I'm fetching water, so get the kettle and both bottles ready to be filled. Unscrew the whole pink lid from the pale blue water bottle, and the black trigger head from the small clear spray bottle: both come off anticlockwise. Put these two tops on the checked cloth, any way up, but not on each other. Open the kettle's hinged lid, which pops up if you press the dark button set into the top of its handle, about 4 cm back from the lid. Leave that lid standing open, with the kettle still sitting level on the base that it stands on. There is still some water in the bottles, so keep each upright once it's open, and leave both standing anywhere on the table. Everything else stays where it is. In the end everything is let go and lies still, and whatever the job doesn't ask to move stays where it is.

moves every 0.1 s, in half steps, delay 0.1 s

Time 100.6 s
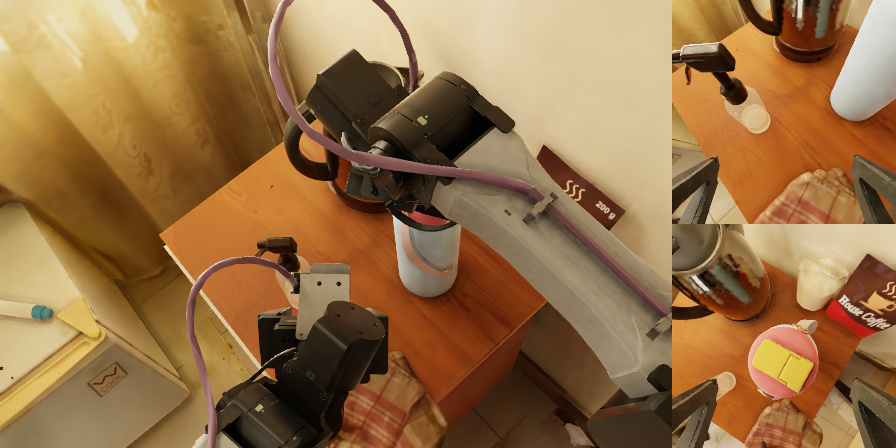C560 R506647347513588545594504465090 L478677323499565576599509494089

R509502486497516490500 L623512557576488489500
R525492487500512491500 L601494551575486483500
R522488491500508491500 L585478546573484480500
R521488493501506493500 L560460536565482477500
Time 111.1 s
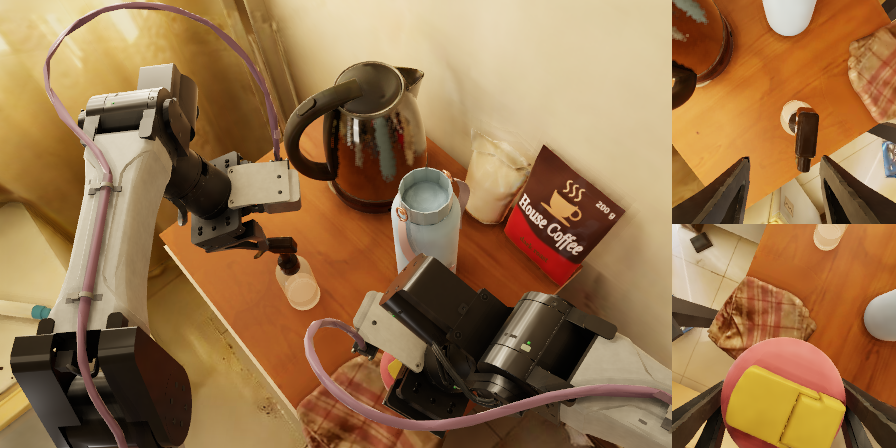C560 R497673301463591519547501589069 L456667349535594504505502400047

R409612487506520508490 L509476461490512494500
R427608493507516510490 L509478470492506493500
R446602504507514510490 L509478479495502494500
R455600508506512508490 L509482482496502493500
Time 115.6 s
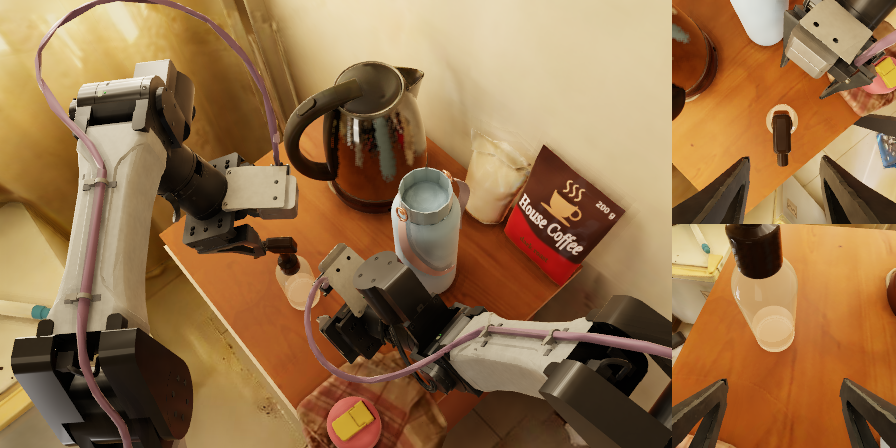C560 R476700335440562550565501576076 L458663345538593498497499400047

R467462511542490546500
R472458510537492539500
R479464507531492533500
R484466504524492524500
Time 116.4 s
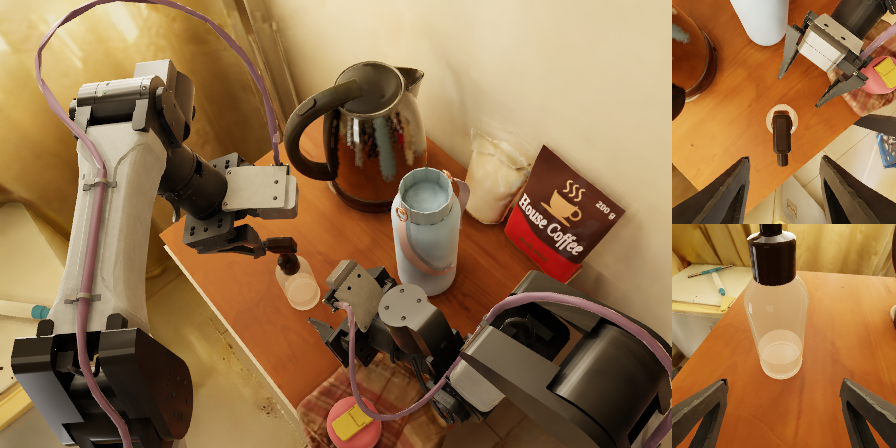C560 R472701337427538557562501578076 L458663345538593498497499400047

R500488496506496503500
R500492496504496503500
R501494497
R499496498
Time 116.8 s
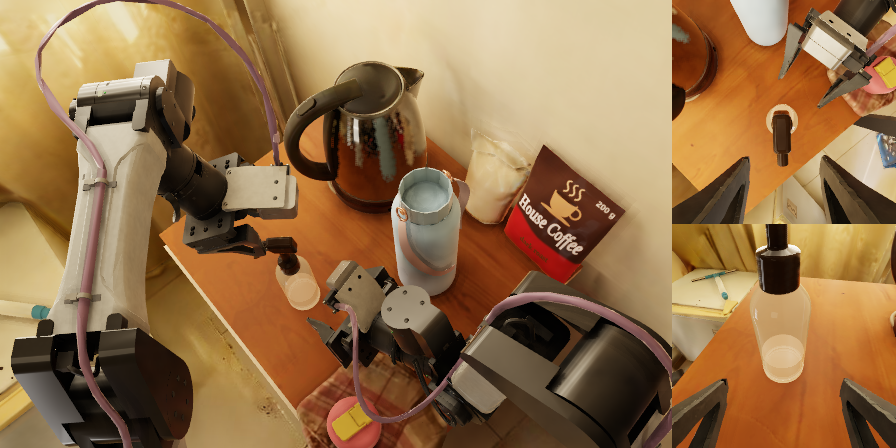C560 R472699336426535557561500579076 L458663345538593498497499400047

hold
hold
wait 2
R496504505501500502500 L505512502500498500500
R488508511503500505500 L511524503500496500500
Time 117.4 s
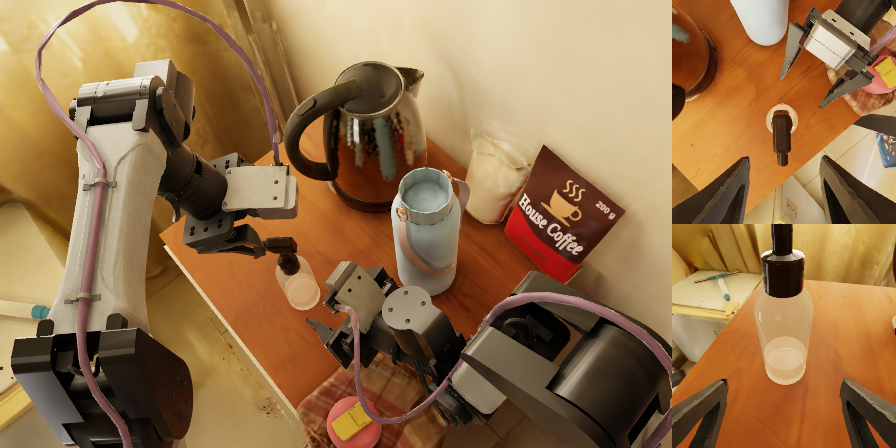C560 R472699336425534556560500580076 L458663345537593498497499400047

R470522525507500510500 L515532503
R453528536510500515500 L517528507
R443518546514502518500 L518522509506498499500
R439502548514502518500 L518522509507498501500
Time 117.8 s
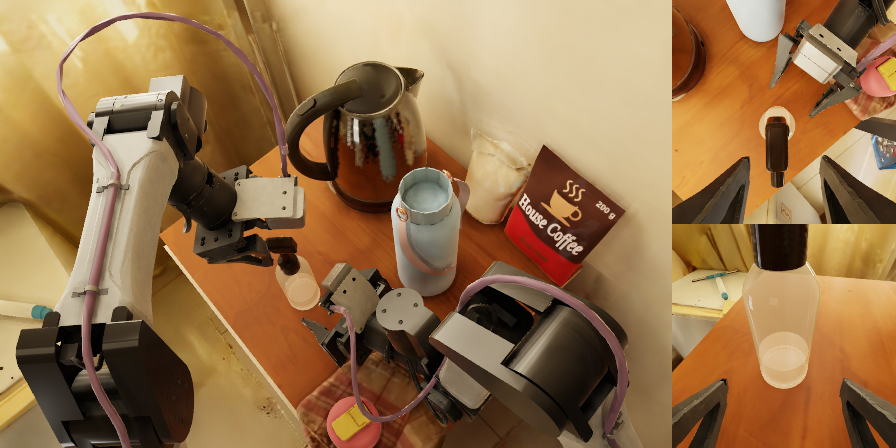C560 R468706339424532557560500580076 L459670344537593495498495400047

R450486538512502514500 L515516510506498499500
R460482528508502511500 L514510509506498499500
R479490516504502507492 L509500509506498499492
R489498508500502504492 L507498505504498500492
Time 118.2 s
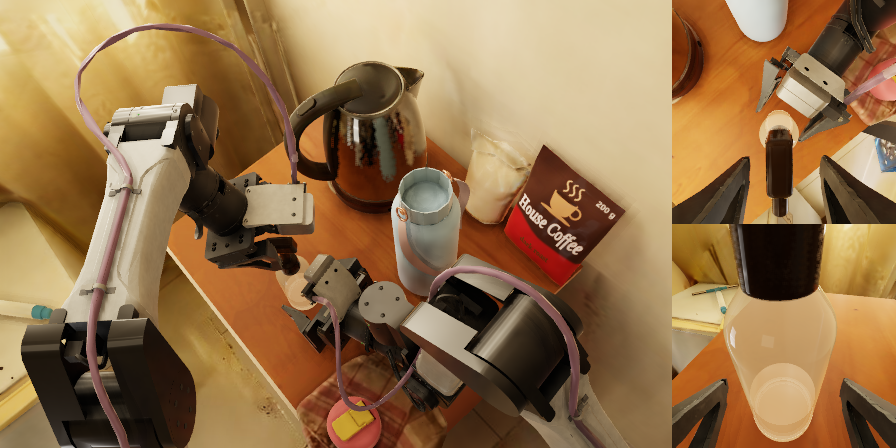C560 R461705344422524558559499580074 L460674344537593496499496400045

R494502505498502501488 L507494505504500500488
R494502505498502501492 L506492503504500500492
R494502505498502501489 L505492502504500500488
R494502505498504501492 L505494502504500500492
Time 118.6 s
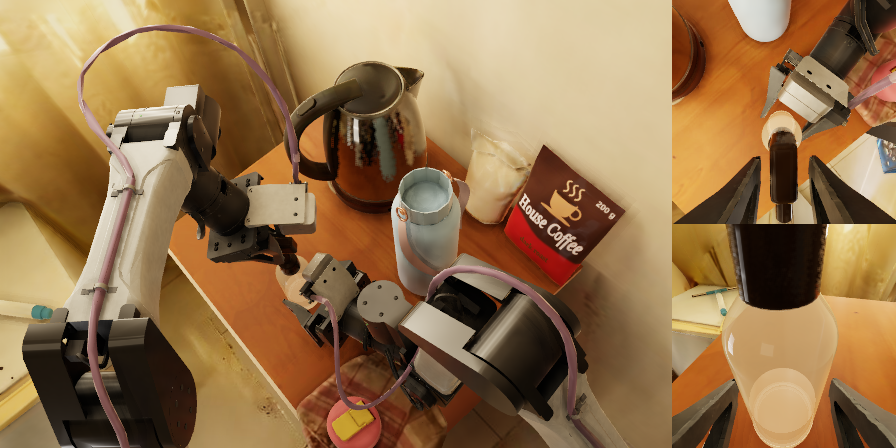C560 R461705345422524558559499581059 L461674345537593497499497400030

R496502505498502501476 L504494500502500499479
R496506502498502501479 L503496501502500499483
R499508503497502499486 L502500499500500500492
R501508502497502499488 L502500499499500498493
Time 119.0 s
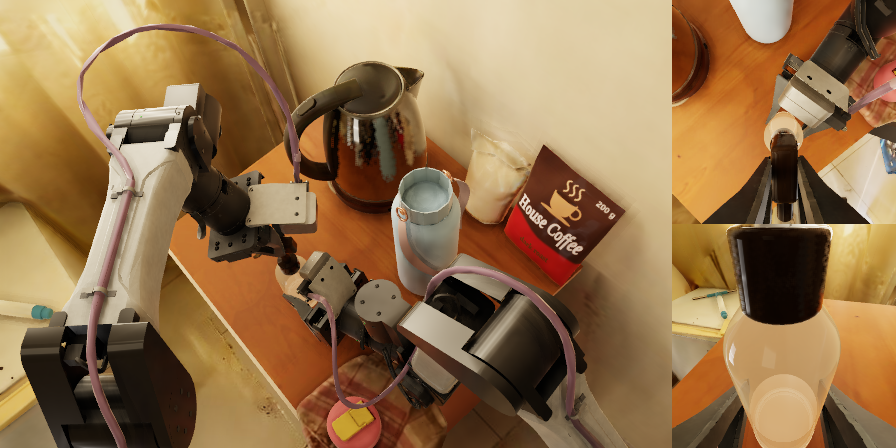C560 R460704345422522558559499581045 L461673345537593498499499400015

R502508499497502499489 L504500498499500498493
R502508499497502499489 L504500498
R502508499 L501500497496478500490
R502508499 L499500498493458499490
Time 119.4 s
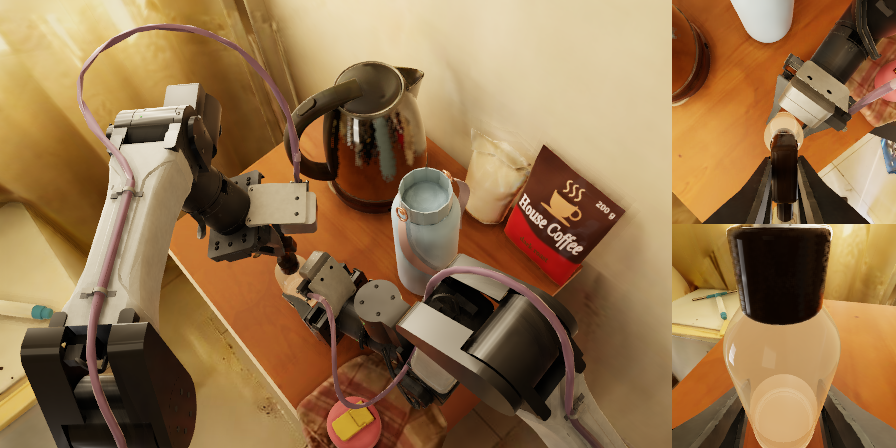C560 R460704345422522558560499580044 L461673345537593499500499400015

R502506499 L497500499493422499490
R503508501 L496502502491394500490
R503506501 L493502504494374501490
R504506503 L490502507494362501490
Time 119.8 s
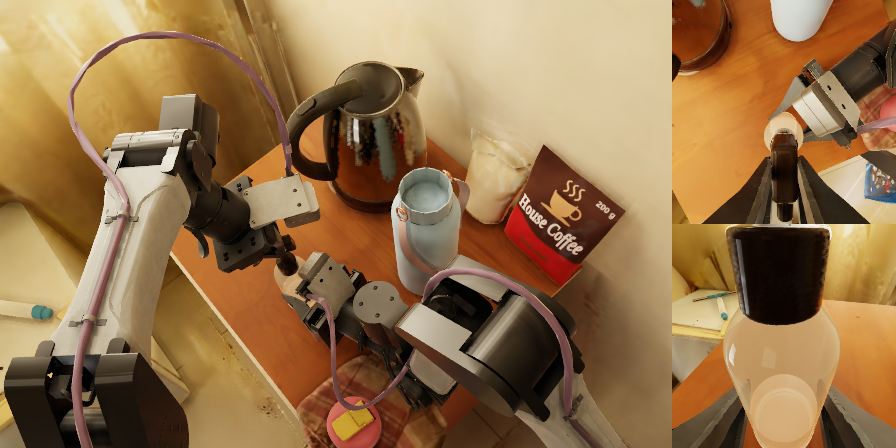C560 R459704345422522558560500580044 L461673345534593511534499406015

R504506503 L489502508496358500490
R504506503 L487500509497356499490
R503506501 L487498509501364497490
R502506499 L488496507501372497490
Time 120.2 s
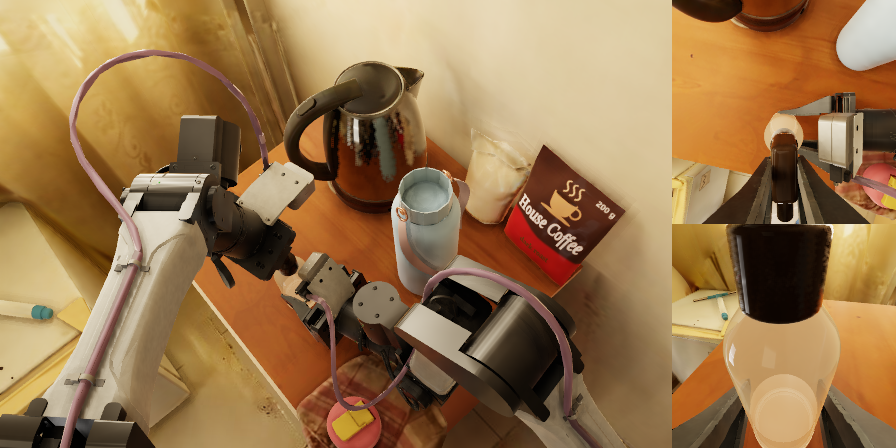C560 R459704345422522558560500580044 L460673345519594529584500445015

R502506499 L492496506501404497490
R502506499 L496500502499434498490
R502506499 L496502502500460500490
R502506499 L496504502500478500490
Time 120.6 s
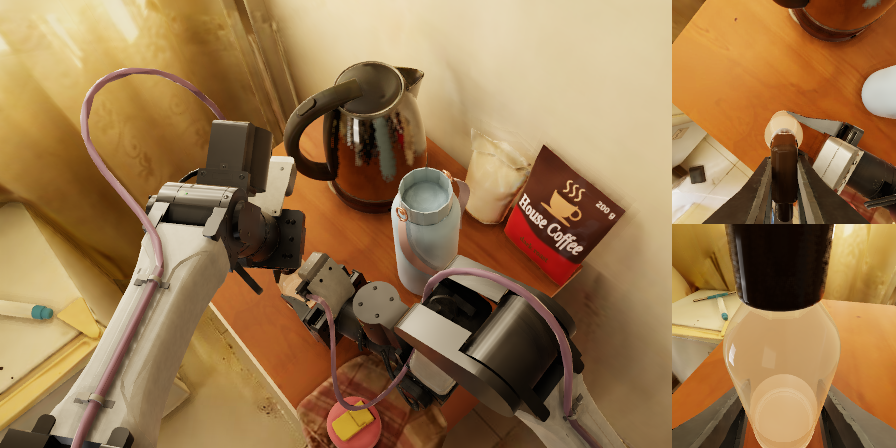C560 R459704345422522558560500580044 L460672345504594535599500487015

R502506499 L497494499498488501490
R502506499 L495486496496494502490
R502506499 L495466496
R502506499 L497446499
